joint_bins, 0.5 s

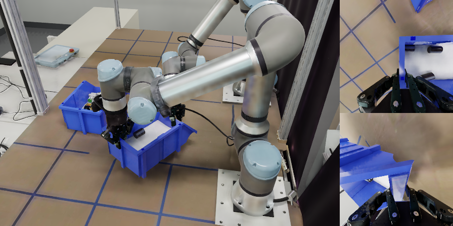R joints 110 -75 128 -146 -45 44, 320 86 91, -22 68 -69, -46 -70 -54, 42. L joints -79 -92 -113 -66 90 45, 487 336 173, 0 0 -100, -56 -83 0, 17. Camera 177 1078 901, 14 -79 -60, -98 -17 0

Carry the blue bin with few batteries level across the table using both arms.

128 131 128 124 128 129 6 128 127 126 130 128 128 0
